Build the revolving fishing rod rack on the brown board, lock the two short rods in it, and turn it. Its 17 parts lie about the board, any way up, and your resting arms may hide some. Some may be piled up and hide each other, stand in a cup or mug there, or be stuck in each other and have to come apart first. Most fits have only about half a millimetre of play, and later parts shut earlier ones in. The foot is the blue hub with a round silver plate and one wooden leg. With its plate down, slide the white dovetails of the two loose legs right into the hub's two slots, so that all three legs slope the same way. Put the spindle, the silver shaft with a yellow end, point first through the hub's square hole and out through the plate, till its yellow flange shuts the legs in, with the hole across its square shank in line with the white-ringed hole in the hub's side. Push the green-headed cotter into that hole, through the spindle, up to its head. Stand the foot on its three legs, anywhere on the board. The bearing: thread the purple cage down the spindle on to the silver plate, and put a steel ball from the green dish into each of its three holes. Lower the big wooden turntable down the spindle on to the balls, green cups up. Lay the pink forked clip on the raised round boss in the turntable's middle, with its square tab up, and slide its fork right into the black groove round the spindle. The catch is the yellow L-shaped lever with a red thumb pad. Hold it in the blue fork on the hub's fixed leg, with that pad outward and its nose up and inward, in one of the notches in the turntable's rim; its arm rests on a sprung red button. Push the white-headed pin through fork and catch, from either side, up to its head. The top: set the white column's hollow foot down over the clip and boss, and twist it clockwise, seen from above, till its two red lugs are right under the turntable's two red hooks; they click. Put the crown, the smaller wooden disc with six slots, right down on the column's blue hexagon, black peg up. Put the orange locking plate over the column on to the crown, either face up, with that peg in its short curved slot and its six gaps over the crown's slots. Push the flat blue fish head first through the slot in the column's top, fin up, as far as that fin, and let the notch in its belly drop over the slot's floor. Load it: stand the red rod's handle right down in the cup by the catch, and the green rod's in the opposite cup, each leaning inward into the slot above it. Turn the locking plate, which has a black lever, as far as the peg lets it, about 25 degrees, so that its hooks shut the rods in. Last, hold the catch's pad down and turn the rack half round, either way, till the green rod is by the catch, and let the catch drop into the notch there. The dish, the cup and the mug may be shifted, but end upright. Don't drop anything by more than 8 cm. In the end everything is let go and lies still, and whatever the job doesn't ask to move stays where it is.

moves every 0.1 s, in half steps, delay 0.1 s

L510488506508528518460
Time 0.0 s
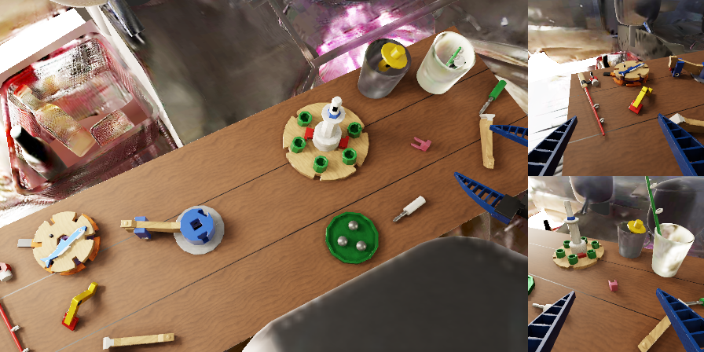C569 R586664324427530561564499577102e611642221 L424666241480527594598501520102e490632141

L523476512515556536460
L515472510521562543460
L515472510525562545460e387534519
L513476512526560547471e382526523
L514478512525558549487
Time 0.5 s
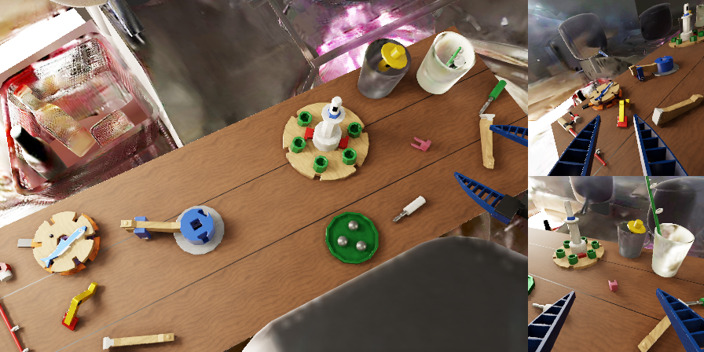C569 R586664324427530561564499577102e611642221 L430660243521512597591535476036e472640144

L514478512529556551500
L515480510531556551500
L515482510532554550500e385482539
L515484510533554550500e372440523
L519492508532554550500
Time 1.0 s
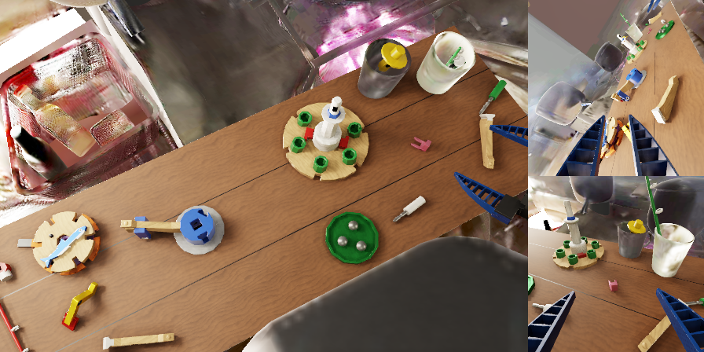C569 R586664324427530561564499577102e611642221 L434655246562507578544579458029e444640155

L519494506532552550500
L520494504532552550500e392402547
L518496503532552550500e406402555
L516500504533550550500
L517500505534550548500
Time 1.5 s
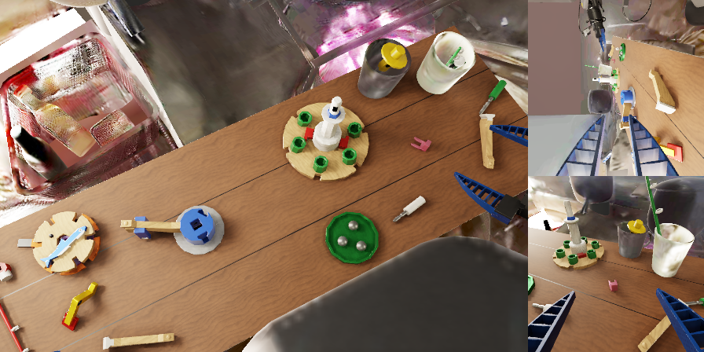C569 R586664324427530561564499577102e611642221 L439653247586522547486597481029e417619165

L517500505534550548500e459440552
L518500503534550548500
L517502505534550548500
L517502505535552547500
L517504505536554549500e484456534
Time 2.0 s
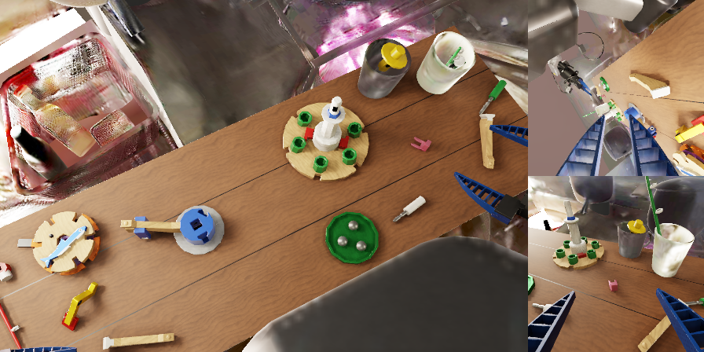C569 R586664324427530561564499577102e611642221 L444654248585550519447580526029e409608176

L517508505536556549500e485454531
L516512504533556550500
L517514505531556551500
L517516507529558551500
L519520508529560551500e492476536
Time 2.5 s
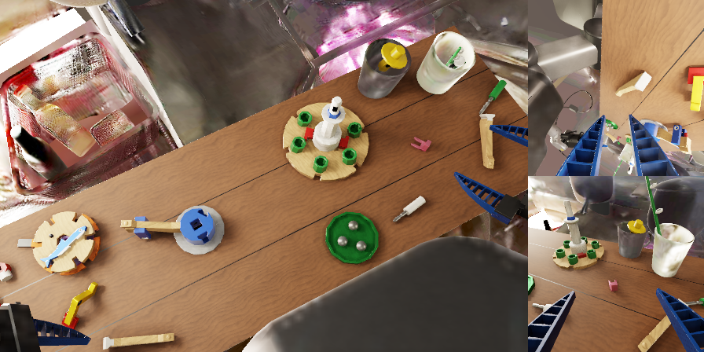C569 R586664324427530561564499577102e611642221 L447658249559581502445539574029e406600184

L521530506524560553500e493482545
L517536505521558554500
L519548506518558551500
L519558506513554548500
L516536502506530528500e502500555
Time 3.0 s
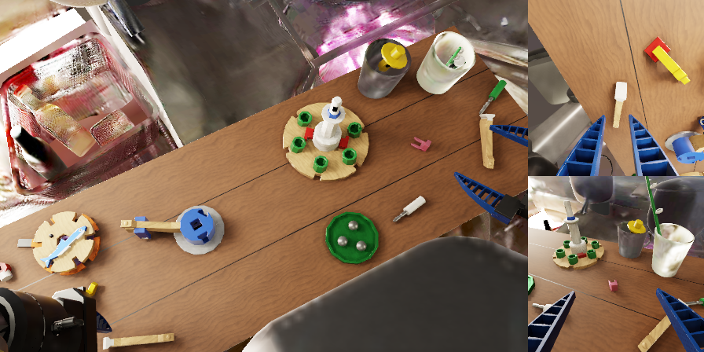C569 R586664324427530561564499577102e611642221 L451668251515599500480503598029e405601196

L507510499501510509500
hold
hold
hold
L497518501
L497538503
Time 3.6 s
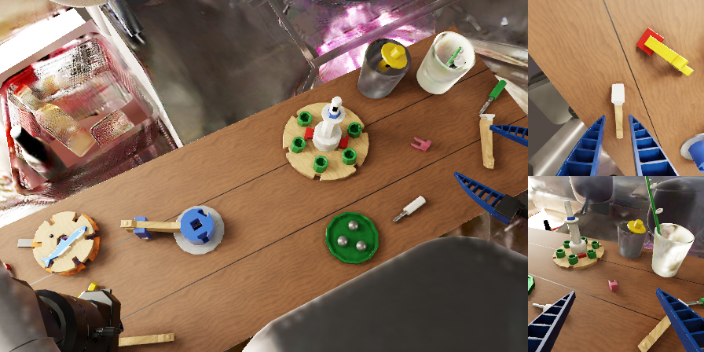C569 R586664324427530561564499577102e611642221 L452672252507600500489500599029e405601202

L502544501501500498500
L505542498e499494502
L503524497498500499471e498486504
L494508498497500501471
L497500501500500500484
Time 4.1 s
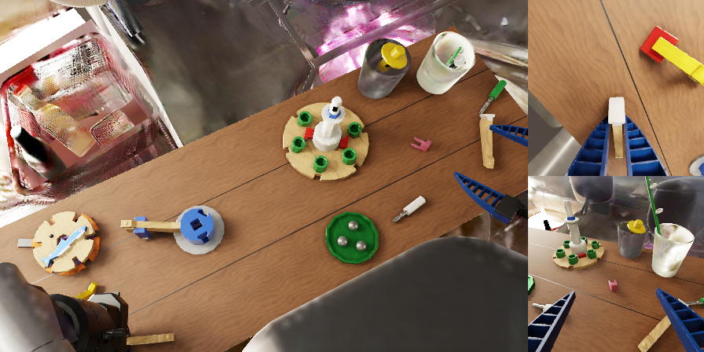C569 R586664324427530561564499577102e611642221 L452680252508600501489500599013e405602202

L501500498500500500491
L501500498500500500491
L501500498500500500491
L500478500
L500456500
L498466504
L498488504e499480502
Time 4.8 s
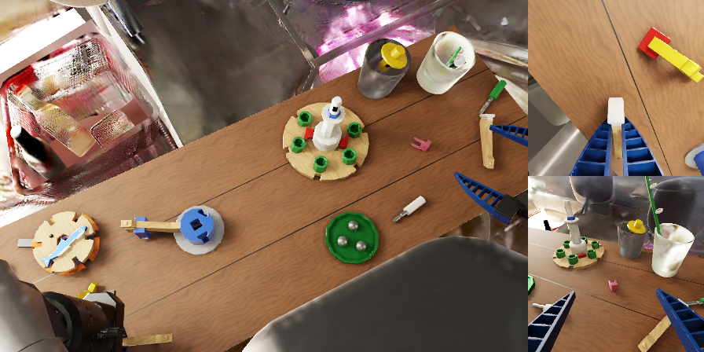C569 R586664324427530561564499577102e611642221 L452675252508600501489500599010e405599202

Le499486502
hold
hold
hold
L528486548509476493491
L553474597519452484491
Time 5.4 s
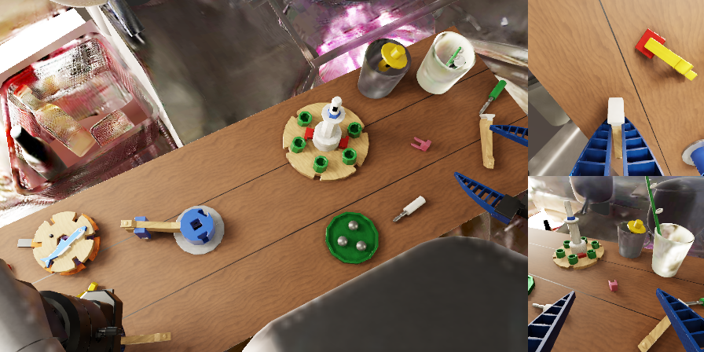C569 R586664324427530561564499577102e611642221 L453674253508600502485499599010e405598204

L569464627526442478491
L568460629525438476491e512508561
L572460631522440472491e519508566
L569464627520440472491
L569478623516444472491
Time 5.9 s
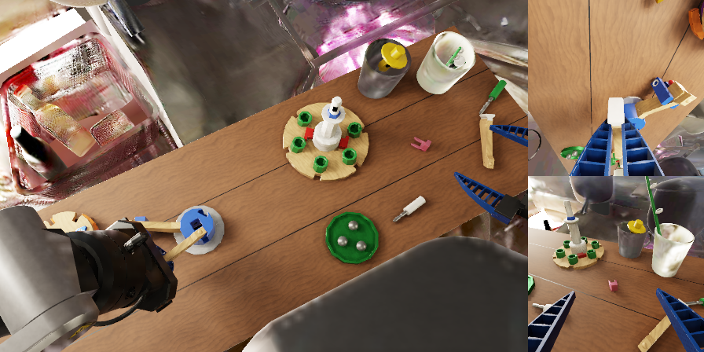C569 R586664324427530561564499577102e611642221 L469665284520594529434491574010e408602218

L568490619513448473491
L551512588508462480491
L536530556506476485491
L514526525503488493491
L509510506
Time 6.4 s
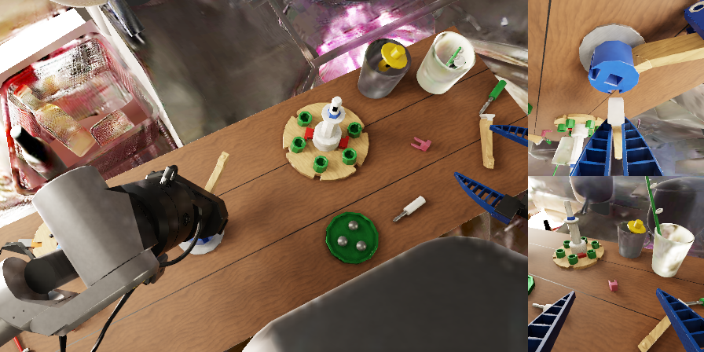C569 R586664324427530561564499577102e611642221 L481666306523586546411500545010e416611231

Le498492504
hold
hold
hold
hold
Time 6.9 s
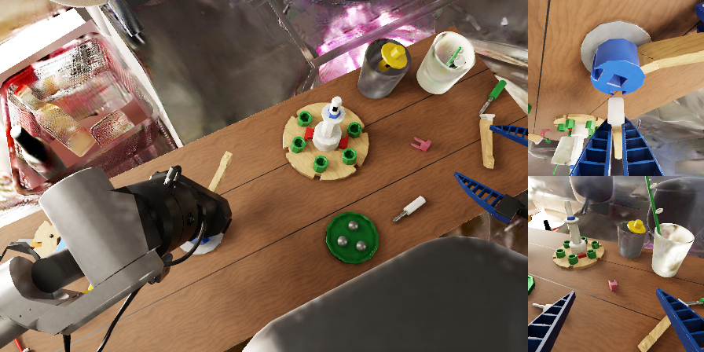C569 R586664324427530561564499577102e611642221 L482666307523586546411500545010e416611232

L497502501
L497500503
L497502503
L499504502
L500508500
L500508500
L500504500
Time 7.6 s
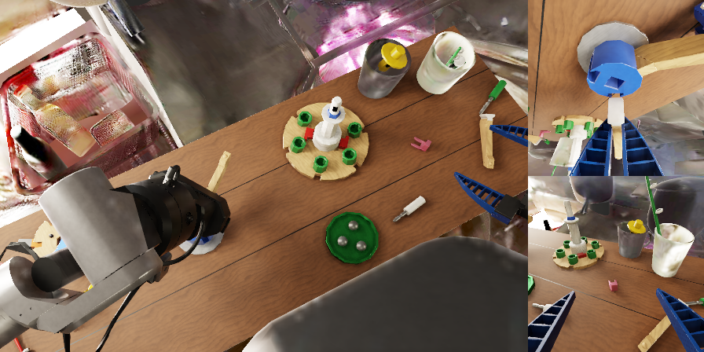C569 R586664324427530561564499577102e611642221 L482667307523586546411500545010e416611231

hold
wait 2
L504504502499502502491
L504504502
L503506499
L500506500
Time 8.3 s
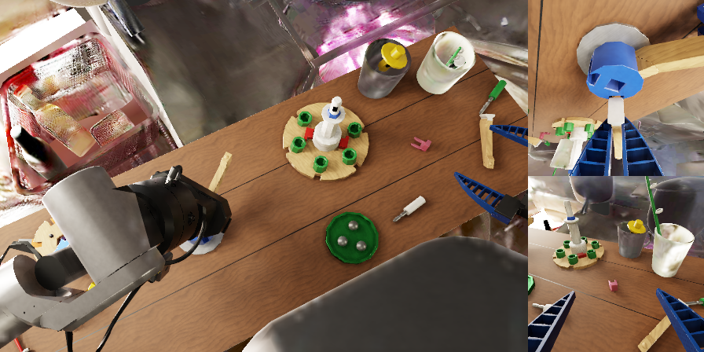C569 R586664324427530561564499577102e611642221 L482668307523586546411500546010e416612232

L501508498
L502508501
L503510499
L502508501
L503508499
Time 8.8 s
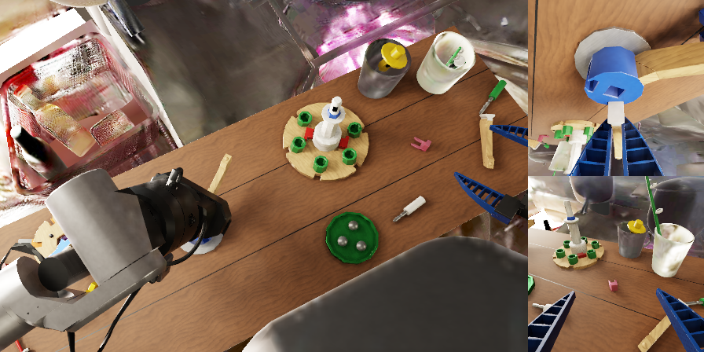C569 R586664324427530561564499577102e611642221 L482670307523586546411499545010e417613232

L503508499
L503510499
L503508499
L502506501
L502506501
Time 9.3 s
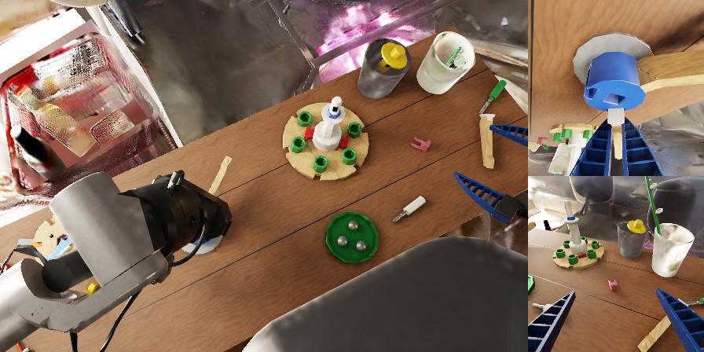C569 R586664324427530561564499577102e611642221 L482672307523586546411499545010e417614231

L502508501
L503508499
L503508499
L503506499
L503506499
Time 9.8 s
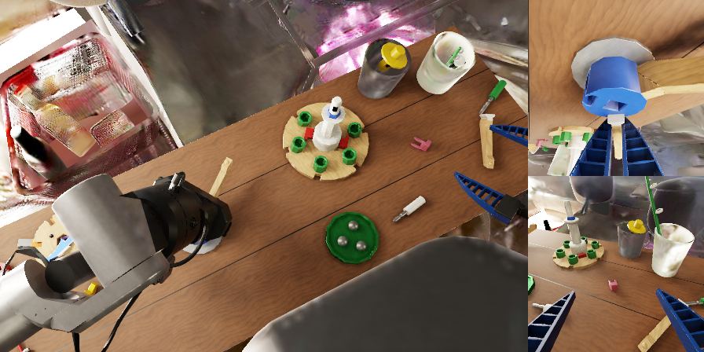C569 R586664324427530561564499577102e611642221 L482673307523586546411499545010e417614231

L502508501
L502508501
L503508499
L503506499
hold
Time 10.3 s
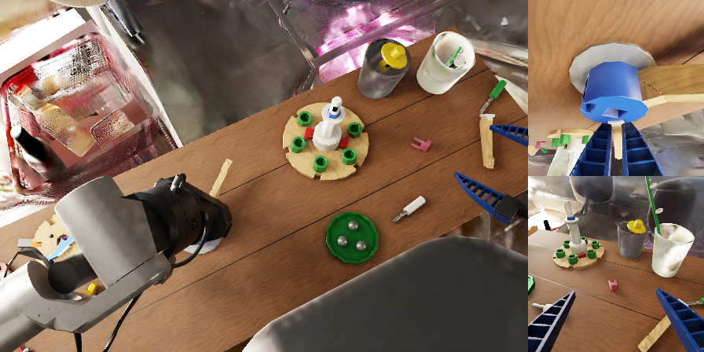C569 R586664324427530561564499577102e611642221 L482675307523586546411499545010e417615231

hold
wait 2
L502500501500502500514
L500500500500502500513
L500500500500500500510
hold
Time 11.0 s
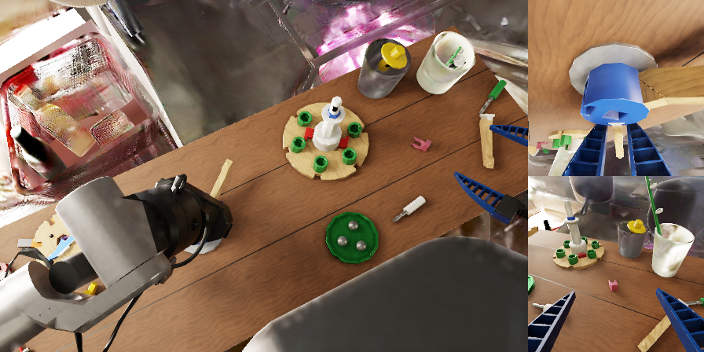C569 R586664324427530561564499577102e611642221 L482675307523586545411499546021e417615231

hold
hold
L497488492
L495478487
R509502510513492469460e534470496 L490466487
R520504521526484437460e548456500 L489462485
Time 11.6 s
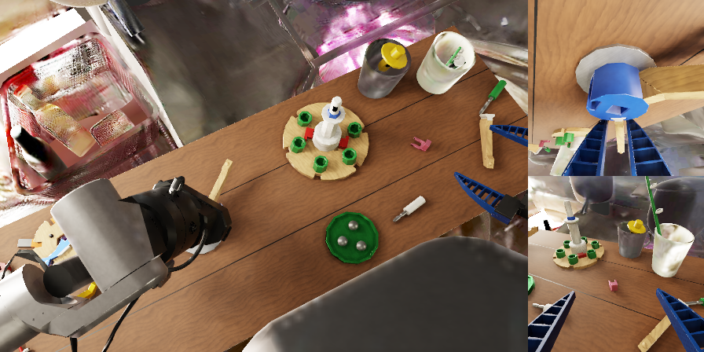C569 R587664325428532562564495577096e613641221 L482673306523586545411500546022e416614230

R518504518526474424460 L491474490
R514500519526470426460 L494490498
R515496521526466426470
R514496519523462427485
R514496519520456430500
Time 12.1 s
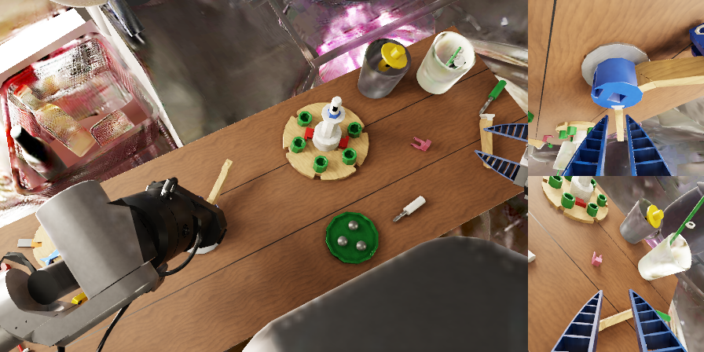C569 R592665330444561557523446581031e624631225 L481669304523586545411499546022e415612229

R512496518515454431500
R512500518512450434500e553430556
R508500516509446435500e551422562
R513506516503444434500
R509506515500442437500
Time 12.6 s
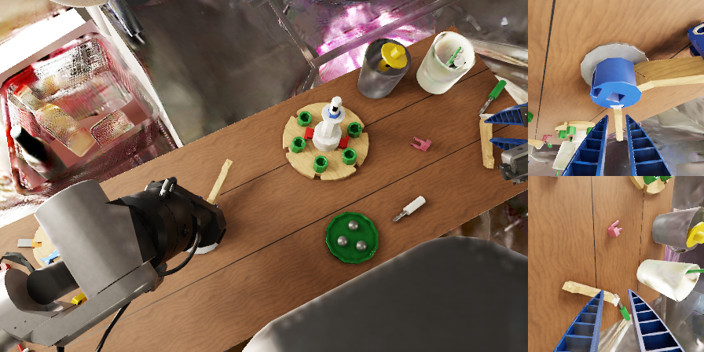C569 R596665335466582545453443568030e635616239 L480669304523586545411499546022e415611229

R510506517497442443500
R510508517495444448500e514412583
R510512517491446453500e505408582
R513518512488448456500
R512524513486450460500
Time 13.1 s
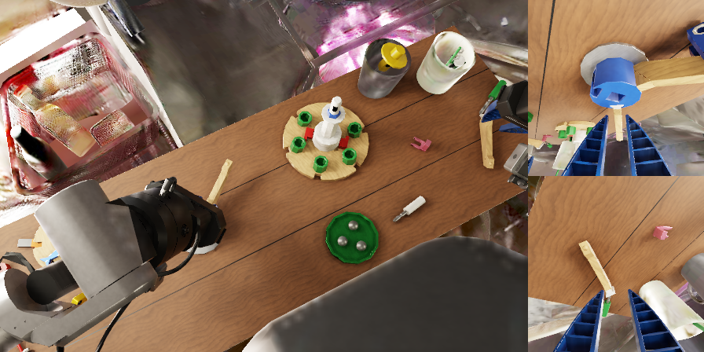C569 R598667339489595530407480531030e639597259 L480669304523586545411499546022e415611229

R509528515485452464500
R505518509490474481500
R503506503498494495500
Re499490502
Re499488502
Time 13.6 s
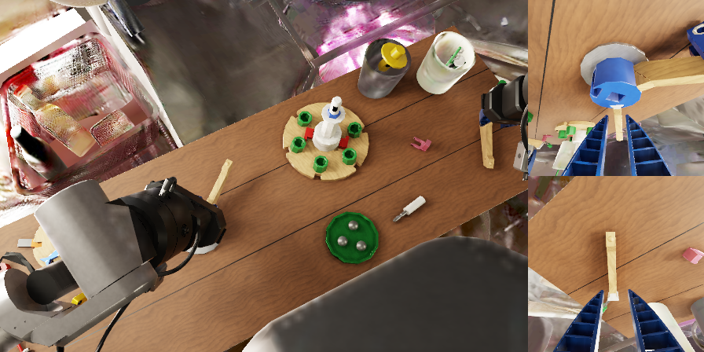C569 R600671341501598522400500507030e636587272 L480669304523586545411499546022e415611229

hold
hold
hold
hold
hold
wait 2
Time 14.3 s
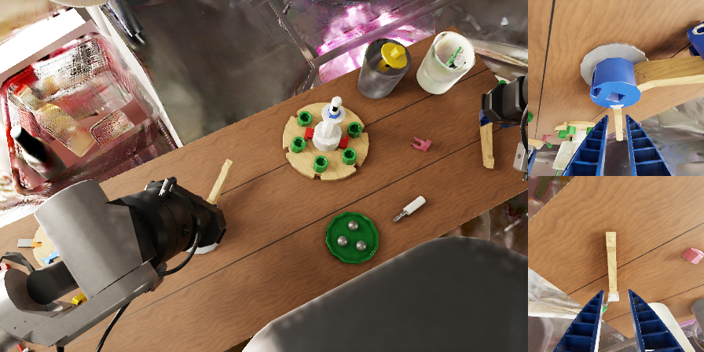C569 R600671341502598522400500508030e636586272 L480669304523586545411499546022e415611229

hold
R504516502
R505534504
R510538502
R507532503
R507526505
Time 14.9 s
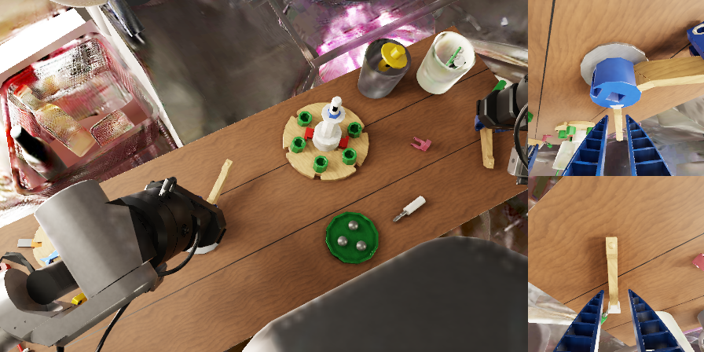C569 R600677342501598522400499507030e635585273 L480669304523586545411499546022e415611229

R504520506
R505510504499500497471
R503504503499500497471
R501500503500500500483
R502500501500500500491
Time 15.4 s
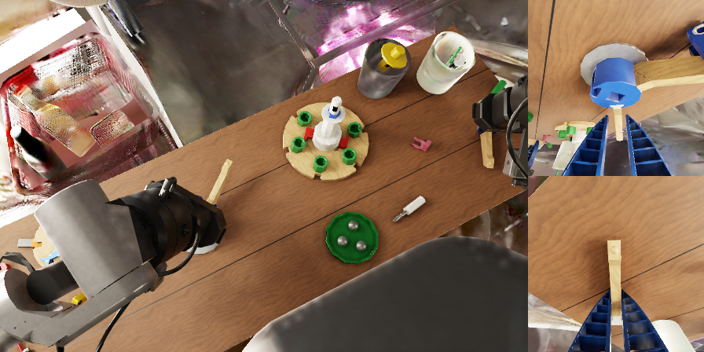C569 R601680342502598521400500507010e634584275 L480669304523586545411499546022e415611229

R502500501500500500491
R502500501500502500491
R502478501
R502456501
R497466503
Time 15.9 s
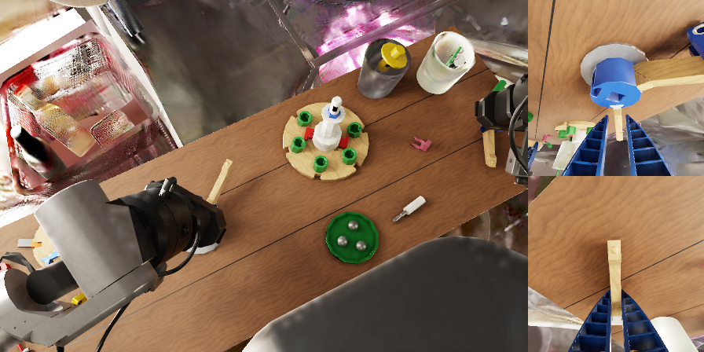C569 R601677342502598521400501508010e634584275 L480669304523586545411499546022e415611229

R497490501
hold
hold
hold
R451480476492510520491 L483480489486476488500
R401460456483522541491 L466460478469454475500
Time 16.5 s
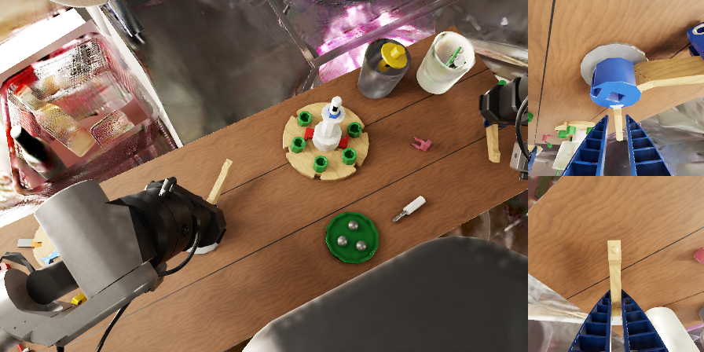C569 R599674341500598520401498510010e635585274 L480668303523587544410502543022e414611228

R378446455477520551491 L452454485465442469500
R381448454471512555491 L453462489462436465500
R383456454469498550491 L453472489460434464500
R383464452469488545491 L452474491460434464500e488470482
R382470450469474535491 L452478491461434463500e486470477
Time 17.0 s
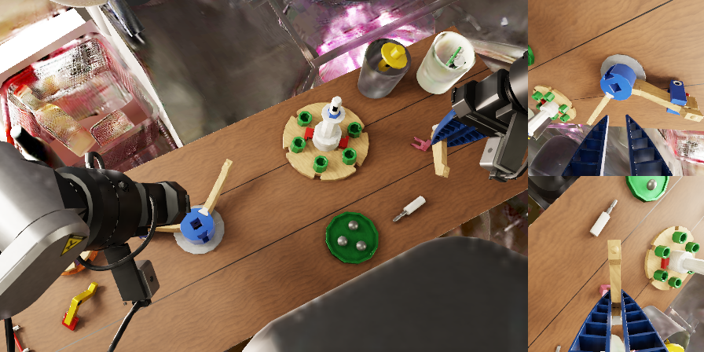C569 R569663327458590495412460524010e635588275 L470660298531591527408536485022e412606225

R397482456476472523491e452446575 L452480496463434463500
R434486475485480509491 L470490499479462478500
R426488465487470505491 L471492497479464478500
R392484452484458507491 L465486490469446466500
R356484439488446502491e402620603 L450484490463434459500e486486464
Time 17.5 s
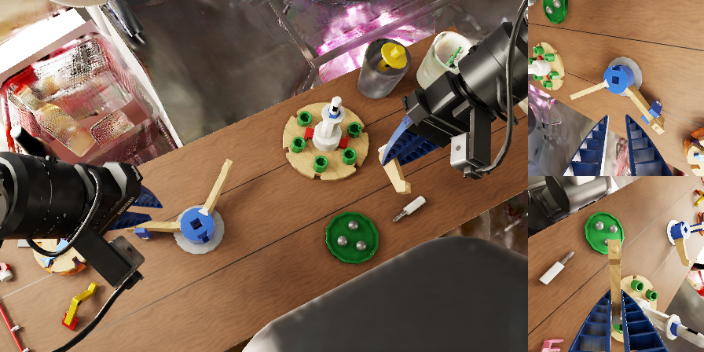C569 R548659316449580467414451514010e624586290 L461655296546587520439547436022e409602220

R344484437495440496491e362594612 L452486491463436457500e487486462
R347488436505440487491e335550608 L449488492463436457500
R356492439511446483491 L449488492464438455500
R372502444521456476491 L447484493468438452500
R376510445529460471491 L447484493468438450500
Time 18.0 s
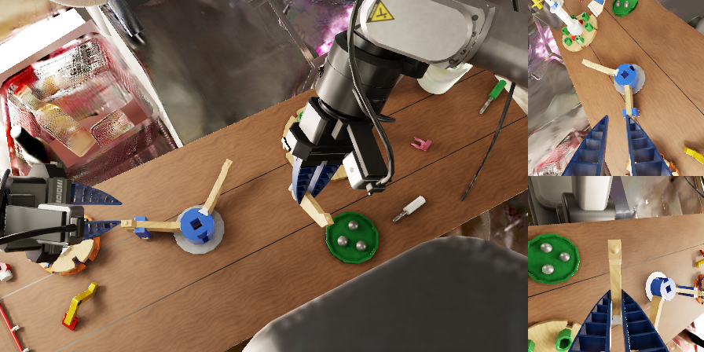C569 R514659300477584450411461475010e591602311 L450650293566571525503531405022e406601211

R378518444534466470491 L439482490467440448500
R381526447538472470491 L433478490470442447500
R401534456537478474491 L454488492482464469500
R419538465534484479491 L480502496495488491500
R458524485520494489491
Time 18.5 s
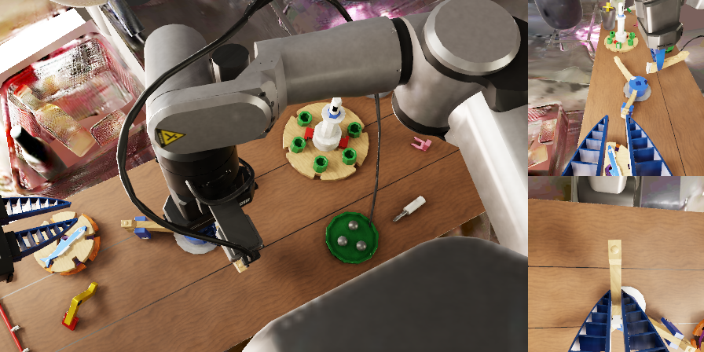C569 R486666287510596474415495448010e546591312 L438645291575552541548500412022e405602200

R487506495507498499491
R500500506
hold
hold
hold
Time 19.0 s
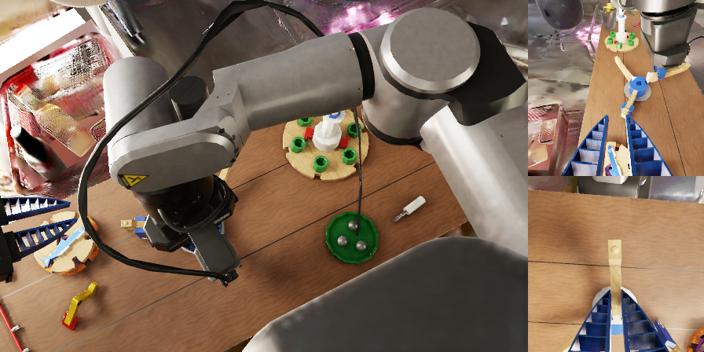C569 R482667286513597480416500446010e538590308 L438645291575551542549500413022e405602200

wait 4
R502500501501498498491
R503502499
R501504498
R501506498e495472496
R501506498e493464495
R503504508
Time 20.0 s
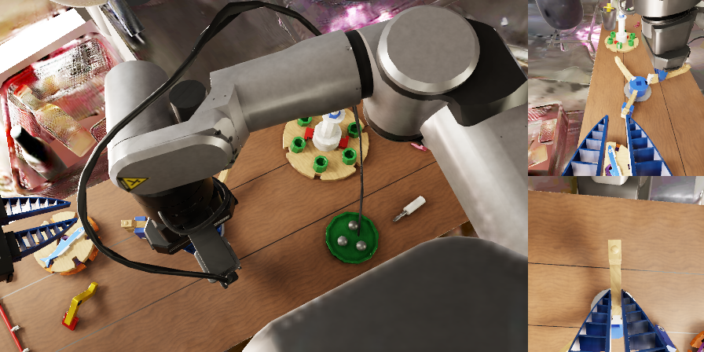C569 R482669285513597480416500445010e537588307 L438645291575551542549500413022e405602200

R501502503
hold
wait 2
R501504498498498499491
R501506498
R501510498
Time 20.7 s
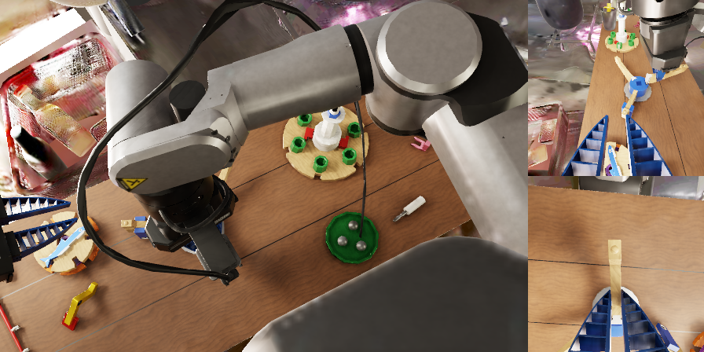C569 R483669286513597480417500445010e537585307 L438645291575551542549500413022e405602200

R501510498500498500491e492476493
R500510500e491468490
R501506507
R503508503
R502510501
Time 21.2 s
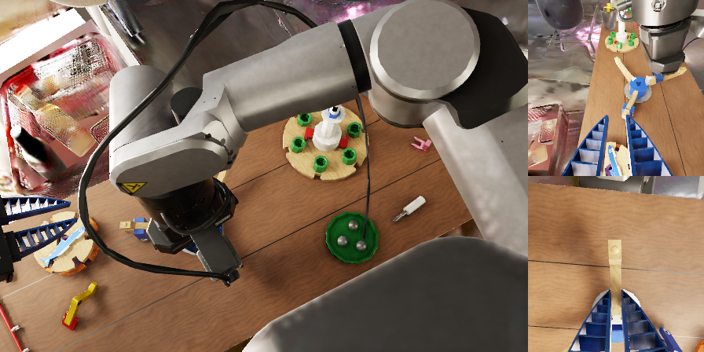C569 R483671286514597480417500444010e536582306 L438645291575551542549500413022e405602200

R500510500e492484493
R500508500e491480490
R500506504
R501508503
R500508500
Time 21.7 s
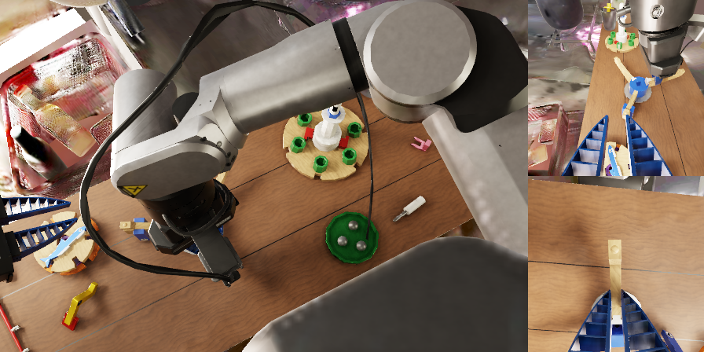C569 R483673286514597480417500444010e535580305 L438645291575551542549500413022e405602200

R500510500
R500508500e494490493
R502508501e494488493
R501506503
R502510501
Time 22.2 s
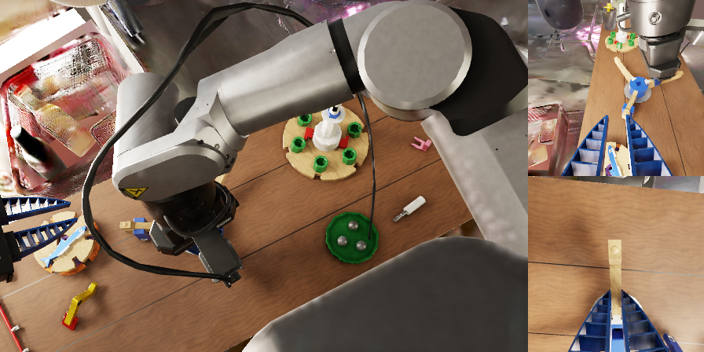C569 R483675286513597480417500444010e534579304 L438645291575551542549500413022e405602200

R501510498
R501508498
hold
hold
hold
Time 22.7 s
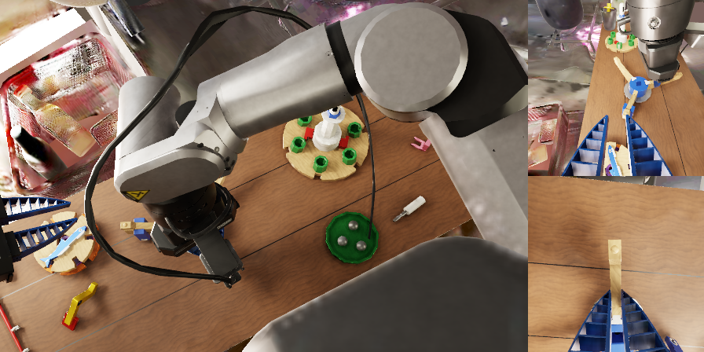C569 R483676286514597480417500444010e533580304 L438645291575551542549500413022e405602200

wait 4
R500500500500500500514
R500500500500500500513
R500500500500500500511
hold
hold
hold
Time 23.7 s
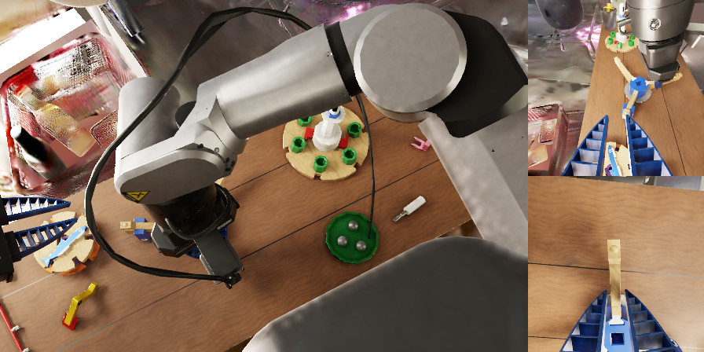C569 R483677286514597480417500444021e534579304 L438645291575551542549500413022e405602200

hold
R496480505
R494462509
R493434538501506503509
R497418566504514506509
R513418596507522509506
R528426606507526509500
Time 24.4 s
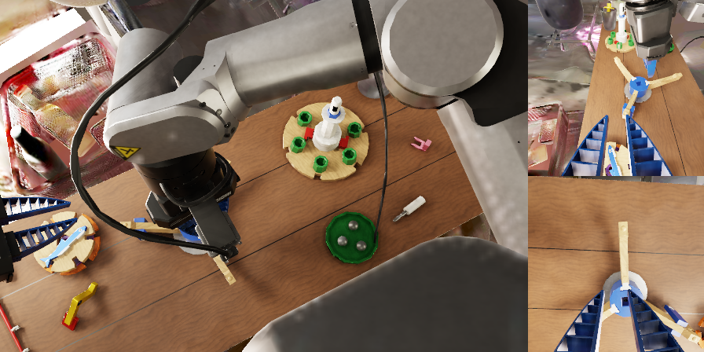C569 R483664295511598481414500449029e538574305 L438645291575551542549500413022e405602200

R544438615504530510500
R553444614504530510500
R566452613504532510500
R572458609504532512500
R581466604504532512500
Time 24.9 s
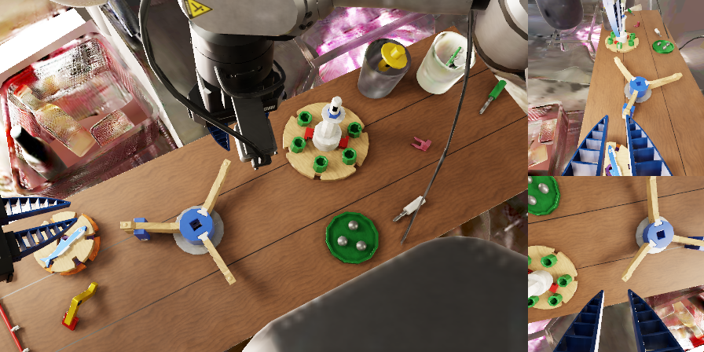C569 R495650323498599485404493472030e558568311 L438645291575551542549500413022e405602200

R586470602502534512500
R594476597501534513500
R600480593499534513500
R607488587499534513500
R609494581498534514500
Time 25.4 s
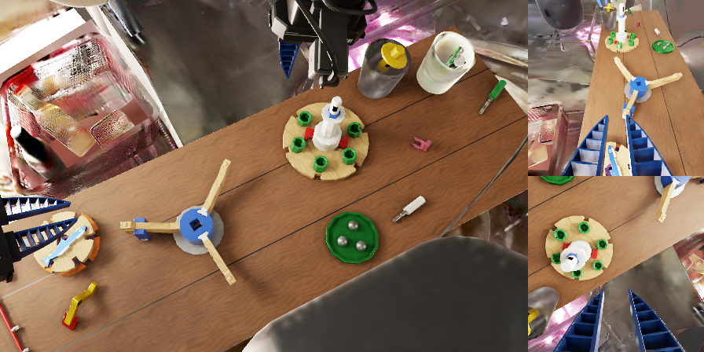C569 R518643348483598489401483500030e579567311 L438645291575551542549500413022e405602200

R617504574497534514500
R619510568497534514500
R623520559495534513500
R624528551494534515500
R606540530495530513500
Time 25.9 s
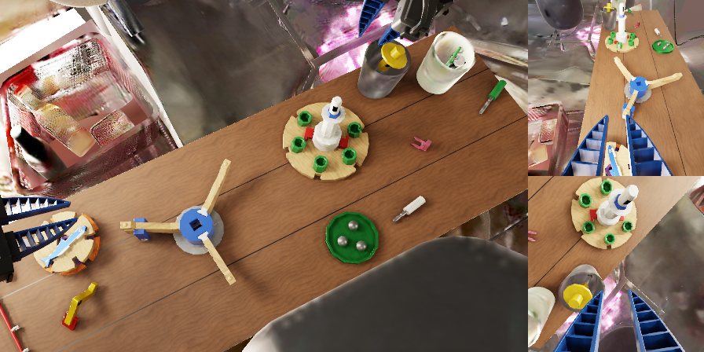C569 R547645365468594493408471528030e595572309 L438645291575551542549500413022e405602200

R590548517494526509500
R548532504496512505500
R519512501
hold
R497498501
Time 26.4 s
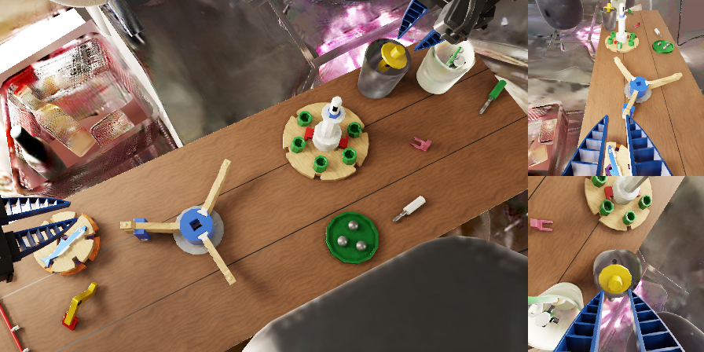C569 R561652368462592495415467541030e602576307 L438645291575551542549500413022e405602200

R497498501
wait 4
R494516500500502500500
R488534497
R488540493
R488538493498502499500
R493522495498502499470
R498510495498500499470
